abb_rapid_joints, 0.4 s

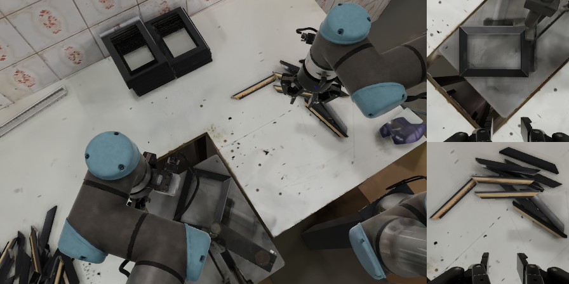R joints 84 -101 125 -114 -89 219, 389 -289 162, -1 1 -100, -70 -71 0, 40. L joints 42 -92 119 -117 -90 -94, 389 148 151, 0 0 -100, -71 70 0, 39. Camera 185 91 971, 26 -16 -95, -51 -86 0
T_ROB_R: MoveAbsJ [84.0,-100.9,124.7,-113.5,-89.4,218.9], vmax, fine, tool0;
T_ROB_R: g_MoveTo 39.7;
T_ROB_L: MoveAbsJ [41.8,-91.8,118.8,-116.9,-90.1,-93.5], vmax, fine, tool0;
T_ROB_L: g_MoveTo 39.4;

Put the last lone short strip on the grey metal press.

T_ROB_R: g_MoveTo 40.3;
T_ROB_L: MoveAbsJ [42.1,-92.1,118.8,-116.6,-90.1,-93.3], vmax, fine, tool0;
T_ROB_L: g_MoveTo 39.9;
